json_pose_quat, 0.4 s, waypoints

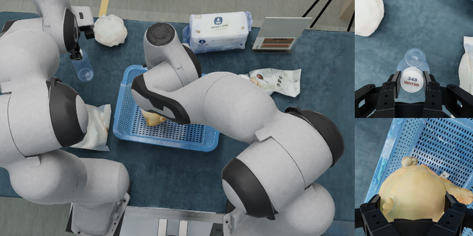R 368 119 168, 2 2 -100, -89 -46 -3, 74. L 418 416 176, -1 1 -100, -89 -45 1, 30. Camera -67 -15 1288, 28 5 -96, 20 -98 0
{"right": {"position": [0.368, 0.119, 0.168], "rotation": [0.016, -0.853, 0.521, -0.002], "gripper": 0.074}, "left": {"position": [0.418, 0.416, 0.176], "rotation": [0.000, -0.851, 0.525, 0.007], "gripper": 0.030}}

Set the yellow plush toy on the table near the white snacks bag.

{"right": {"position": [0.367, 0.119, 0.170], "rotation": [-0.001, -0.856, 0.517, -0.001], "gripper": 0.034}, "left": {"position": [0.415, 0.413, 0.177], "rotation": [0.000, -0.849, 0.529, 0.002], "gripper": 0.000}}
